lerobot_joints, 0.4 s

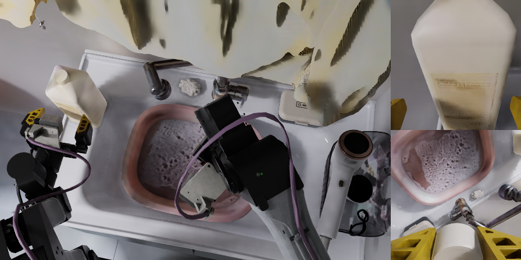R joints 41 99 121 -93 -1 -114, 259 -4 330, 25 23 -94, 38 87 32, 35. L joints 37 88 15 63 34 8, 331 368 153, 99 5 -14, 4 -100 -5, 93. Camera 58 -4 1085, 31 6 -95, 20 -98 0
{"right_j1.pos": 41.0, "right_j2.pos": 98.7, "right_j3.pos": 121.0, "right_j4.pos": -92.5, "right_j5.pos": -0.6, "right_j6.pos": -113.9, "right_grip.pos": 37, "left_j1.pos": 37.4, "left_j2.pos": 87.9, "left_j3.pos": 14.8, "left_j4.pos": 63.0, "left_j5.pos": 34.1, "left_j6.pos": 8.5, "left_grip.pos": 99}

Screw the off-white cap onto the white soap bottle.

{"right_j1.pos": 41.0, "right_j2.pos": 98.7, "right_j3.pos": 121.0, "right_j4.pos": -92.5, "right_j5.pos": -0.6, "right_j6.pos": -113.9, "right_grip.pos": 0, "left_j1.pos": 37.8, "left_j2.pos": 88.3, "left_j3.pos": 14.9, "left_j4.pos": 55.6, "left_j5.pos": 37.4, "left_j6.pos": 9.9, "left_grip.pos": 100}
